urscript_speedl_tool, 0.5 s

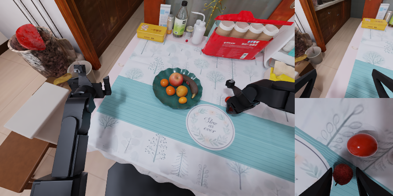R 393 550 256, 1 100 0, 94 -1 35, 41. L -213 428 341, -1 34 94, 100 0 1, 99. Base. Camera 568, 0 87 50, 100 0 0

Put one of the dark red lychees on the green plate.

speedl(in_tool([0.001, -0.003, 0.001, 0.00, 0.00, -0.01]), a=5) # right
rq_move(185) # right
speedl(in_tool([0.000, 0.000, 0.000, 0.00, 0.00, 0.00]), a=5) # left
rq_move(3) # left
set_base([0.000, 0.000, 0.000])
